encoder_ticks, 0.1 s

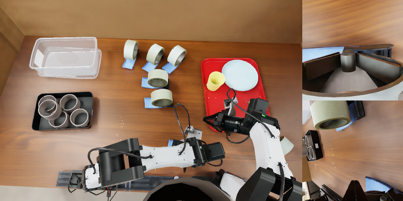R joints -21 75 44 -52 -52 2, 246 -196 151, 33 72 -62, -17 -60 -78, 0. L joints -75 117 82 -49 -15 -63, 135 -131 60, 26 -5 -96, -21 -98 -1, 92. Camera 0 13 908, 39 2 -92, 5 -100 0
1814,2905,2546,1461,1462,2068,0,1193,3378,2981,1493,1881,1334,92

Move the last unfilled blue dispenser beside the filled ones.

1814,2905,2546,1461,1462,2068,0,1192,3381,2994,1484,1881,1334,93
